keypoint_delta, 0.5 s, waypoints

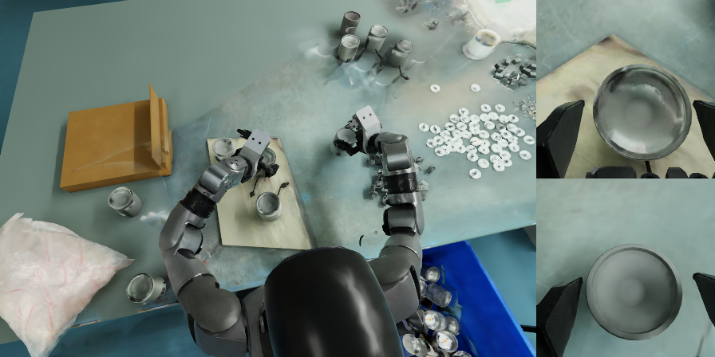R 228 651 428, -38 68 63, 85 0 52, 80. L -11 647 351, 45 68 57, 79 0 -62, 80. Camera 712, 0 91 41, 100 0 0

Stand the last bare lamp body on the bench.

R497467420457466459440494495 L465443477501501503489503502
